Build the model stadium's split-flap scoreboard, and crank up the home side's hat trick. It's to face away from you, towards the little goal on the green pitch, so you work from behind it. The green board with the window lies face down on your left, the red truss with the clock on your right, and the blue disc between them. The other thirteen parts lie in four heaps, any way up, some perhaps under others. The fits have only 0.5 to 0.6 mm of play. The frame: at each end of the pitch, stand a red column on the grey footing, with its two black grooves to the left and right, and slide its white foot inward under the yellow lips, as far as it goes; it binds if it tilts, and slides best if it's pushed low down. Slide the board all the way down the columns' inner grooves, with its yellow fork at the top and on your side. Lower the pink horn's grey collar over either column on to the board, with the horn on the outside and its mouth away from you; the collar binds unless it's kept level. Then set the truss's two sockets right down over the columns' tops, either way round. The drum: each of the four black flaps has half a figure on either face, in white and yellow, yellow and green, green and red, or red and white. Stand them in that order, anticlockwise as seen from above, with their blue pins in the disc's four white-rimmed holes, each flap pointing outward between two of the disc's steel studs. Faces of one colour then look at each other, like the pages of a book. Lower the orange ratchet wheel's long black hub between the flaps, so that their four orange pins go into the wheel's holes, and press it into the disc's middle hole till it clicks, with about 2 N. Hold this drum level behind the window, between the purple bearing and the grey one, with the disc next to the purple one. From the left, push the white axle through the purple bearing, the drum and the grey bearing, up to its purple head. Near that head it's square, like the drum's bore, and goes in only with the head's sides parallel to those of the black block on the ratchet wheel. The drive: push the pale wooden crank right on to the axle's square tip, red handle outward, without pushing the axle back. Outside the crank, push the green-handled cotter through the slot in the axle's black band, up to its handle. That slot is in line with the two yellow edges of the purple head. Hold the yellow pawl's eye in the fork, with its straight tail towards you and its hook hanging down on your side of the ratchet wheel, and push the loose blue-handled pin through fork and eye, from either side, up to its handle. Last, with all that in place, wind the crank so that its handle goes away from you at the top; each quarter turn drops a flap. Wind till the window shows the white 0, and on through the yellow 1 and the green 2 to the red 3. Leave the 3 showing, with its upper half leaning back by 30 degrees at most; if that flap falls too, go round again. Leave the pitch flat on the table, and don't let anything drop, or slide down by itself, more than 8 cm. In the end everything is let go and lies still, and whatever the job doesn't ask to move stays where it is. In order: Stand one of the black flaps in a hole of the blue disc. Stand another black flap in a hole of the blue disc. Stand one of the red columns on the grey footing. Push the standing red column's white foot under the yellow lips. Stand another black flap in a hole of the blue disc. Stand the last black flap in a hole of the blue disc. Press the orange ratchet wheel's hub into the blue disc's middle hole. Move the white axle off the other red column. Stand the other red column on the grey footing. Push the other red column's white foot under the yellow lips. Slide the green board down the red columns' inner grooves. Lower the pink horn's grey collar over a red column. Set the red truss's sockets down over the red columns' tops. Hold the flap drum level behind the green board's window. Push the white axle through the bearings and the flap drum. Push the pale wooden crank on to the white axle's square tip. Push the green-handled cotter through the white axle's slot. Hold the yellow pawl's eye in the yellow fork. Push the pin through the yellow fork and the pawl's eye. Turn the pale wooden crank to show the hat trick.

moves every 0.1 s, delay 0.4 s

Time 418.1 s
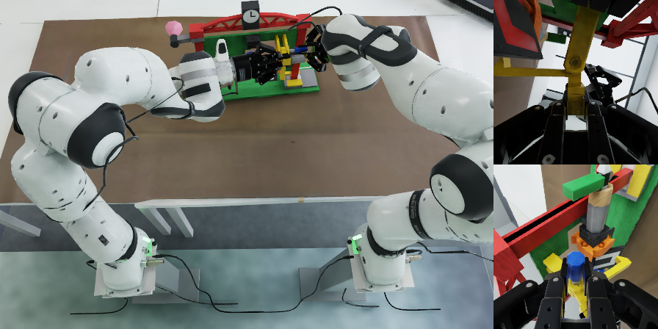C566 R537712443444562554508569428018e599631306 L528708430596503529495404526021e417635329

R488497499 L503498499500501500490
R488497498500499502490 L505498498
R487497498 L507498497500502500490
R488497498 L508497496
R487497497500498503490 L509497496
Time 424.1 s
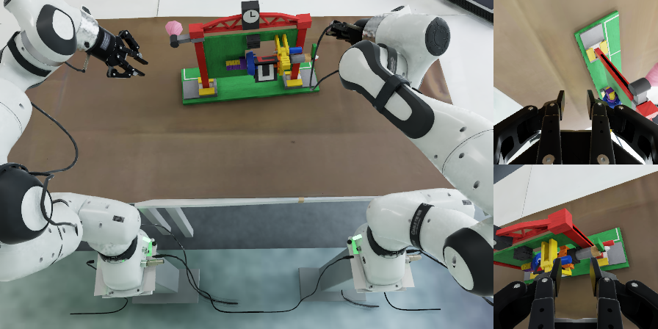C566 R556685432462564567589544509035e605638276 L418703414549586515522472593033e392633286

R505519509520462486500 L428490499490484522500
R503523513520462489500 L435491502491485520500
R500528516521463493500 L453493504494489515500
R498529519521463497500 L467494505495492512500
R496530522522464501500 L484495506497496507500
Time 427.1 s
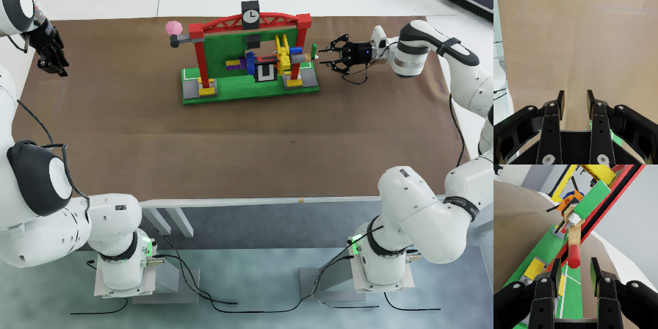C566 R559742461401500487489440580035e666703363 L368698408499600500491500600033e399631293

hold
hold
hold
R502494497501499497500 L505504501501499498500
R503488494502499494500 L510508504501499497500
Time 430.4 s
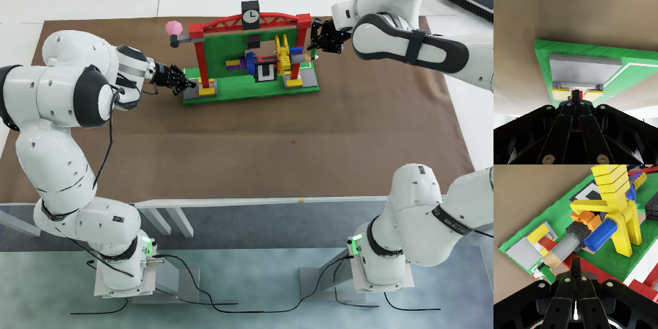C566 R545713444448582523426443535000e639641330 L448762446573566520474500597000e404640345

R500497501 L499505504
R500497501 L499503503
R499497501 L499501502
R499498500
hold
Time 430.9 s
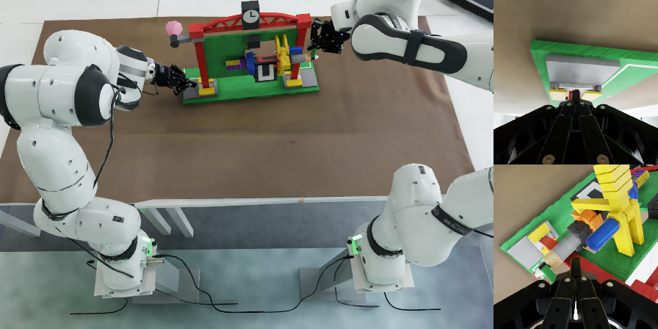C566 R545714445449583523425444536000e638641329 L448763447573565521473500596000e405641346

hold
hold
hold
hold
hold
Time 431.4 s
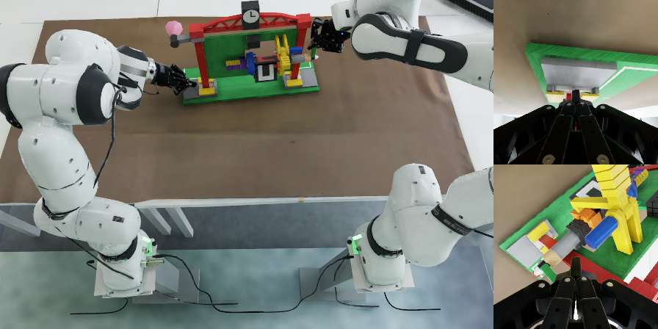C566 R545713445449582523426443535000e638641329 L448764447573565521472500596000e405641347

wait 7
R499500499 L502499499
R498500499 L503499499
R495500499 L506499499
R493500499 L508499500
R491500499 L510499500
R491500500 L511499501
R491500500 L511498501
R491501501 L511498502500500499500
R493501502 L508498502
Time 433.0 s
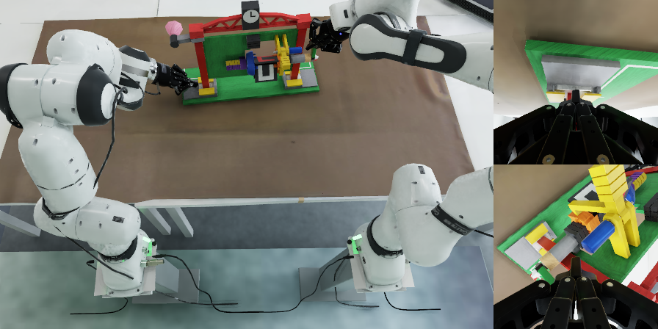C566 R543713444448582523425443535000e638641330 L450764447573565521473499596000e405641347

R495501502 L507497502
R496501503 L510496502499500498500
R495501503 L512496501
R495501503 L514495501499501498500
R495501503 L515495501
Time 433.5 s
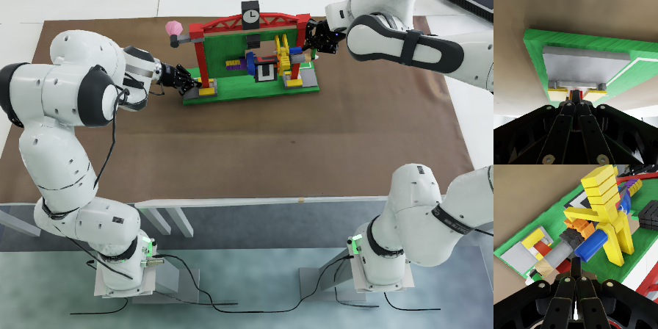C566 R540712443448582522425443534000e638641331 L453764447573565521473499596000e406641347

R495501503 L515495501
R495501503 L515495501
R495501503 L515495501
R495501502 L515495501
R495501502 L515495501
R495501502 L515495501
R495501501 L515495501
R495500501 L515495501
R495500501 L515495501
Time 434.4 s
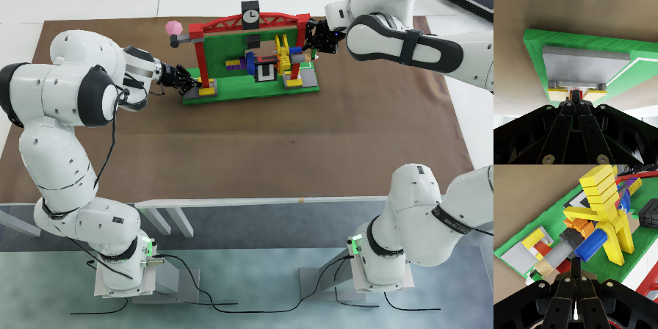C566 R540713444448582522425443535000e638640331 L453764447573565521473499596000e406641347

R495500500 L515495501
R499500501 L511496500
R502500501 L507497500
R512497502497498503514 L497495499499500500514
R521493502494497505510 L486494498499500501505
R535487502488493510522 L470485493499500504512
R544480501483490515510 L456478486498501508500
R548478501477487523526 L443466477497502512514
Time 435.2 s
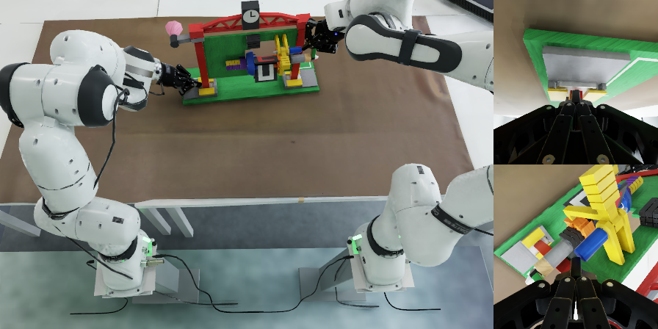C566 R540713444448583522425444536000e637640331 L453764447573565521473499596000e406641346

R549479502473486529515 L437454470496502515508
R542494506472488534517 L436446464496502517515
R534509510473490537505 L436443460496502518509
R521531515475495538500 L437444457496502518516
R511545518477498540500 L436447457495502518508
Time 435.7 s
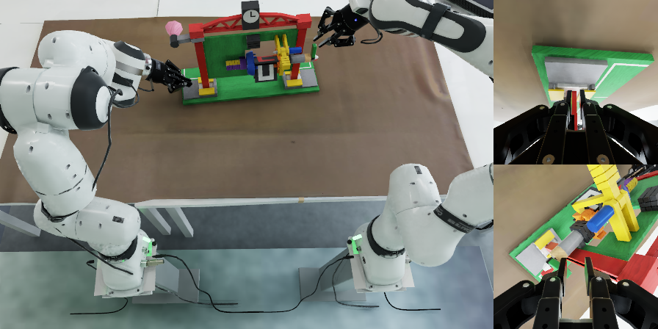C566 R553709447439579504430444544029e643646336 L441759446567571520475496597016e403638341

R501556521480503540500 L435449457495502518511
R495561522482506541500 L434450459495502518500
R492557522486509538500e535611525 L434451460494501519500
R491551523489511535500e528608516 L434451460494501519500
R493534520493510529500 L433450462494501520500
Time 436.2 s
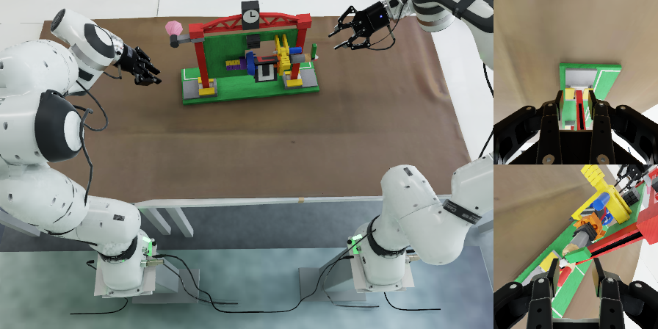C566 R563718453415549479450439562040e656667353 L419739436549586516480493598036e398631318

R497521517496509524500 L432449464494501520500
R502506513500506516500 L431449465494501521500
R505497510502505510500 L431449466493501521500
R506492508503503505500 L436453468493500520500
R506491506504503503500 L440457471493499518500
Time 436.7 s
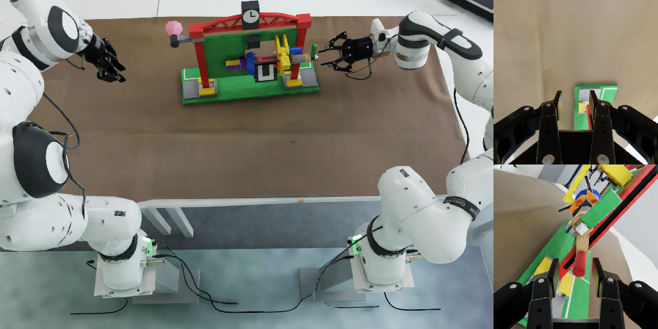C566 R558742458402511482479441578040e665697363 L396720423529595511486493599039e396630301

R506491505504502503500 L452467476494499515500
R506493505503502503500 L462476480495499512500
R505495503503502503500 L474486485496499509500
R504497501502501502500 L481493488496499506500
R503498500 L485496489496499505500
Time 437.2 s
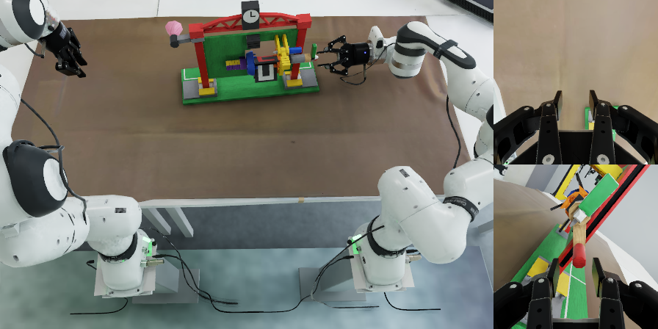C566 R558744460401502485486441580040e666706363 L376702413508600505491495600039e397631293

R502498499 L486497489496498504500
R501498499 L486497490496498504500
R500499498 L486497490497498504500
R499499498 L489497493497499504500
R499500498 L494498495498499503500
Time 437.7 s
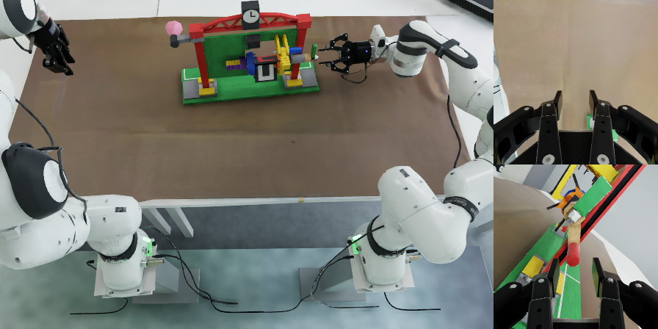C566 R559743461401501486488439578040e666706363 L371698411503600504492496600039e397631292

R499500498 L498499498
R500500498
hold
hold
R500501498
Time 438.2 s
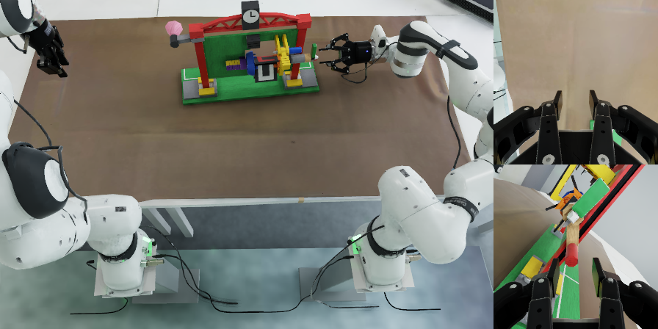C566 R559742461401500486489439578040e666707363 L368697408500600501491499600039e398631292

R500501498
R500501498
R500501498
R500501498
R500501498
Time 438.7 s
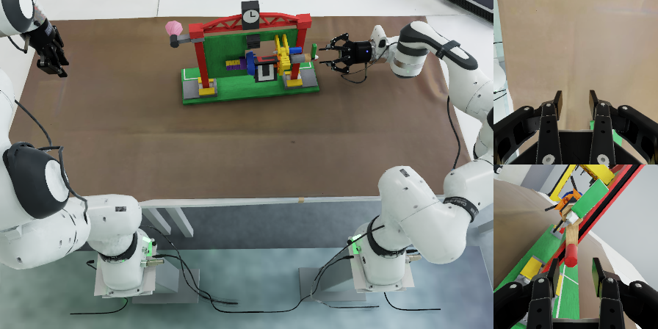C566 R559742461401499486490439578040e667707363 L368697408499600501491499600039e398631292

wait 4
R499501499
R498501499
R495501499499500499500
R493502499
R487502499
R482502500
R479502502499501499488
R478502504499502499488
R482502505496502499483
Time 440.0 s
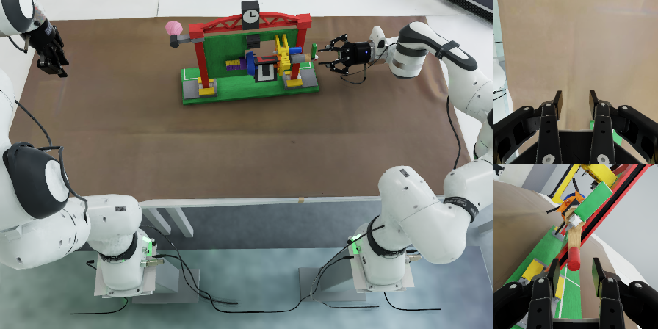C566 R558742460401499485489439578040e667707363 L368697408499600501491499600039e398631292

R486503504494502498494
R492505501481502497495
R495507497470503496500
R497508493461503495500
R499509489457502494500
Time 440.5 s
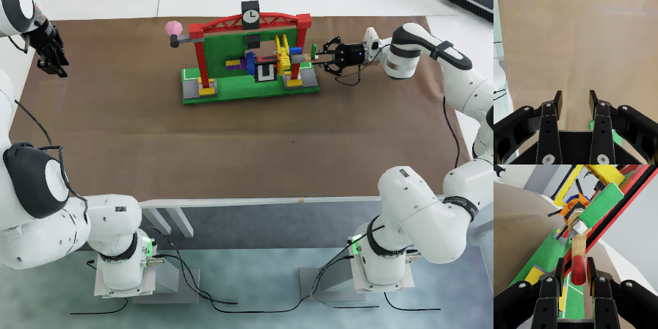C566 R553742458401499484488440579025e666707363 L368697408499600501491499600039e398631292

R501508487457502493500
R502506487459502493500
R502504488465502493500
R502504490470502494500
R502503492474502494500
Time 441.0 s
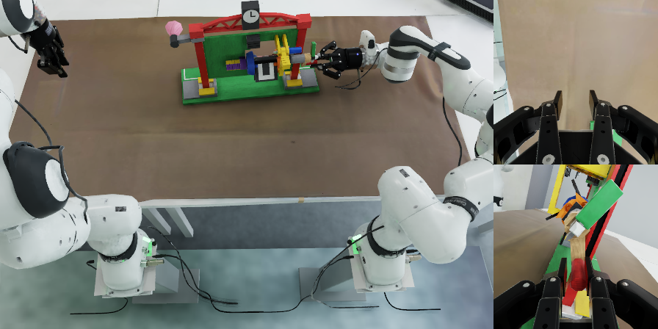C566 R551743455401497484486473595022e666704363 L368698408499600500491499600039e398631292

R502502494475502495500
R502501494474502495500e498479495
R502500493472502495500e498479495
R503497491466502495500
R503495489461502494500
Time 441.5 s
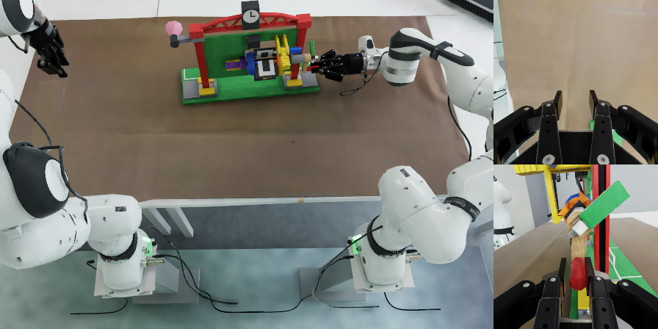C566 R552744450401497485484511598022e666697361 L368698408499600500491499600039e398631292

R503493488457502494500
R503491487455501493500
R504489487454501493500
R504487488453500492500
R504486490453500492500
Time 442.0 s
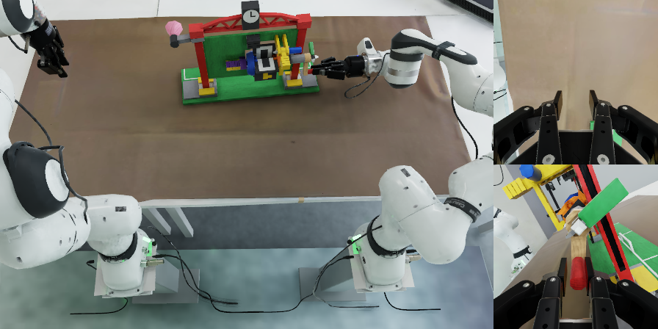C566 R552742446401497485486548587022e666692359 L368698408499600500491499600039e398631292

R504485492453501492500e485460492
R503484495454501492500e484463492
R503483497455502493500
R503483499461502495500
R502485501467502496500
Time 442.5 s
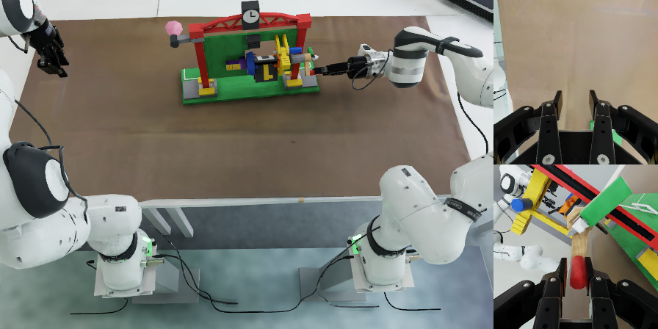C566 R552737442401497486490588547022e664681357 L368697408499600501491499600039e398631292

R502487503472502496500
R502488504475502497500
R502490505479502497500
R502492505483502498500
R501494506489502498500
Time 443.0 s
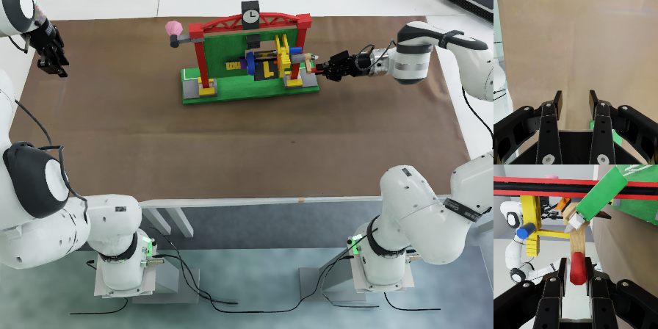C566 R553732440401498486498600499022e660673355 L368697408499600501491499600039e398631292

R501496506493502499500
R501496506496502499500
R500497506497502499500
R500497506497502499500
R500498505
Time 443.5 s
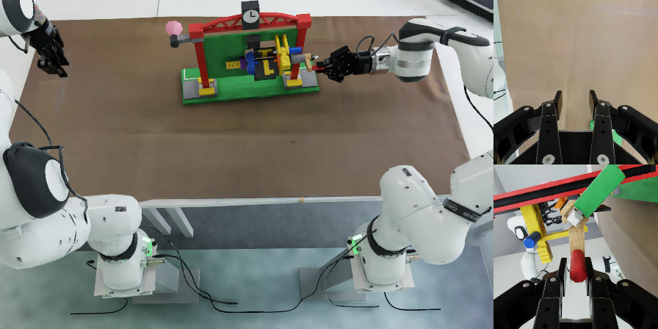C566 R553730440401499486502598479022e658669354 L368697408499600501491499600039e398631292

R499499504
R499499503
R499499502
hold
hold
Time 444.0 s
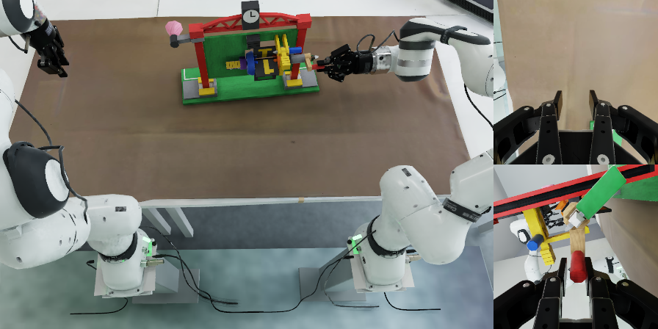C566 R553729441401498487501597475022e657668354 L368697408499600501491499600039e398631292

hold
hold
hold
hold
hold
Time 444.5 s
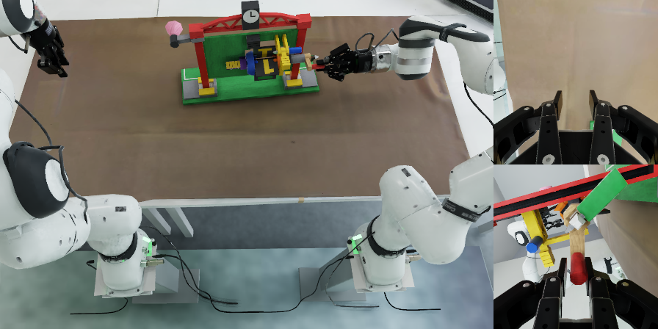C566 R553729441401500488503597475022e655666354 L368697408499600501491499600039e398631292

hold
hold
hold
hold
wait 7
R500499500497500499500
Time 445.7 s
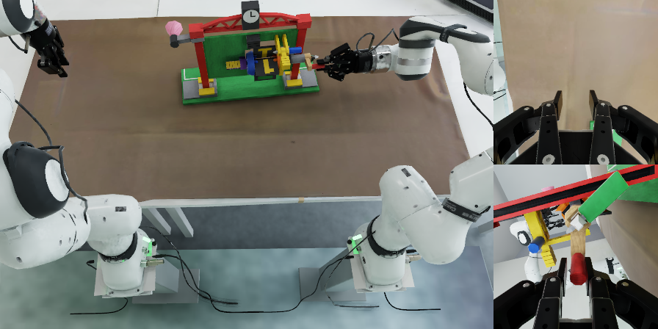C566 R553729441401499488502597475022e656667354 L368697408499600501491499600039e398631292

R500498500494500499500
R500493502482500498500
R499489503473500497500
R499485507464500496500
R499484509459500494500
R499486511456500493500
R499487512454500492500e479481503
R499490513454500491500e479483504
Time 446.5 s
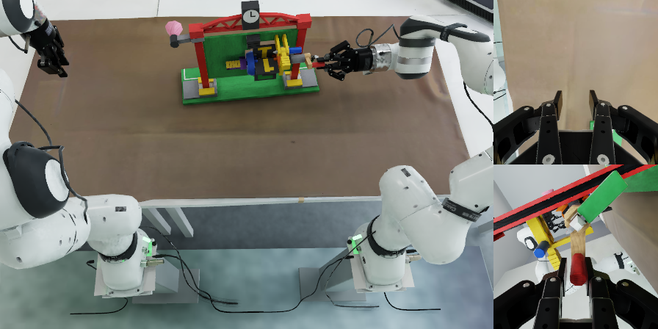C566 R553727442401497488503591458022e656667355 L368697408499600501491499600039e398631292

R499491515454500492500
R499493516454500493500
R499494517454500493500
R499496516460500493500
R500497515465500494500
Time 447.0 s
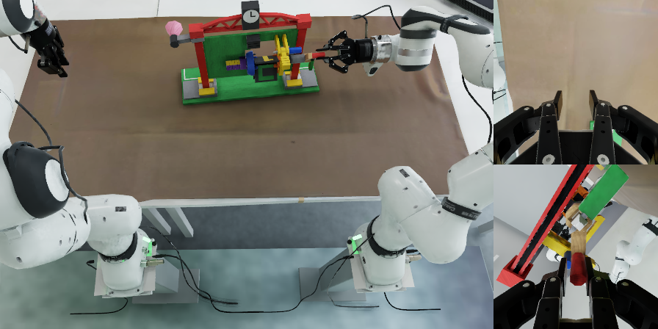C566 R552722447401497488509553415022e652665357 L368697408499600501491499600039e398631292

R500498513471500494500
R501499511475501495500
R501500510477501495500
R501500509478501495500
R501501510474501495500e493498504
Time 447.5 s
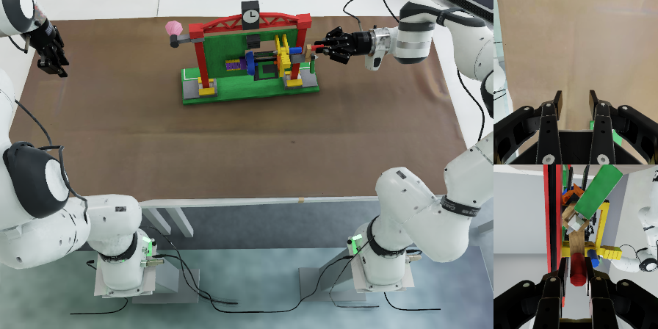C566 R551720453401498487513501401022e648664360 L368697408499600501491499600039e398631292

R500501512471501495500e493500506
R500503515464501495500
R500507518460501495500
R500510519457500495500
R499511518455500496500
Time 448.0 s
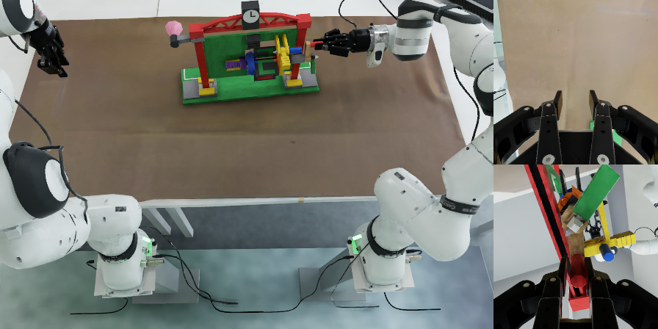C566 R551721456401499487512469406022e646665363 L368697408499600501491499600039e398631292

R499512517454501496500
R500513516454501497500
R501514513454501497500e498513512
R502514511455501497500e499513510
R502513509459501497500
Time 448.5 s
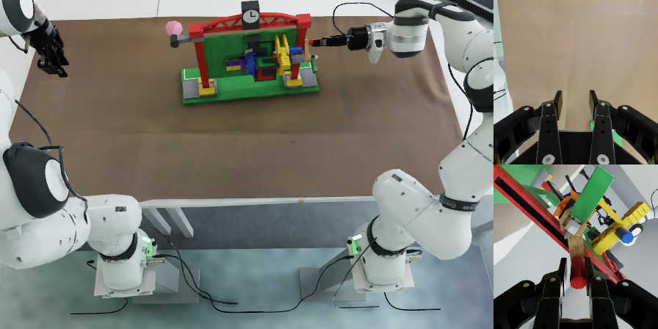C566 R550725461401502487507424435022e643667367 L368697408499600501491499600039e398631292

R503512507463501497500
R503510505469500497500
R503507504474500497500
R503504503478500498500
R503502503481501498500
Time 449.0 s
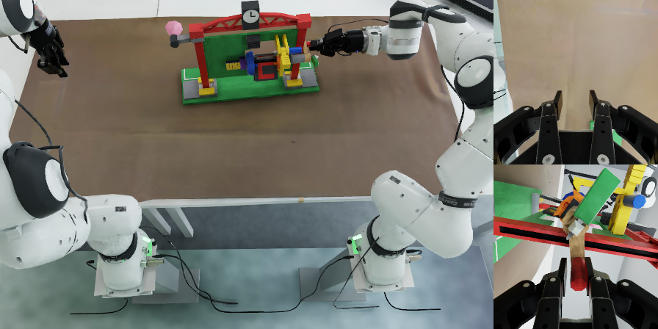C566 R549732464401501487501401488022e641672371 L368697408499600501491499600039e398631292

R503500503487501499500
R503497503492501499500
R503495504496501500500
R502494504
R503494504502501501500e494494500
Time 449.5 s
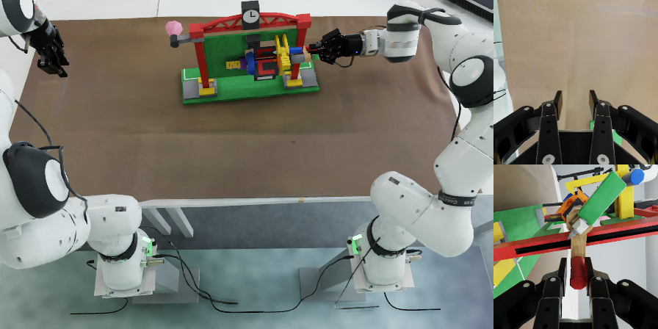C566 R549737464401501486496402519022e640673373 L368697408499600501491499600039e398631292

R503494504506501501500
R502494503519501502500
R502493502531501502500
R502493501526501502500
R502493501517501501500
